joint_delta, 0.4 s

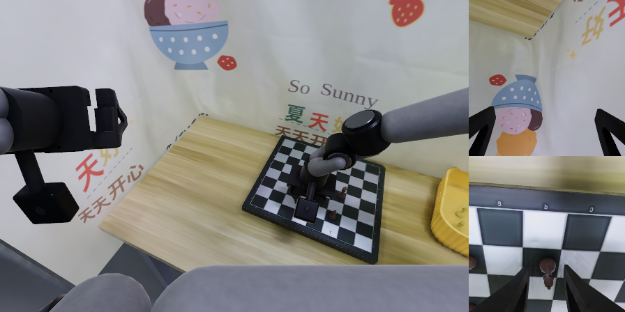R joints 44 150 62 -135 15 -7 -50, 391 -117 43, 0 0 -100, 37 93 0, 31. L joints 52 70 126 -141 6 -67 -68, 322 263 343, 78 0 -62, -4 100 -4, 89. Torso joints 560. Base. Camera 61 60 542, 70 0 -71, 0 -100 0

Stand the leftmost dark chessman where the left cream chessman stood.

R498503500500500502502501
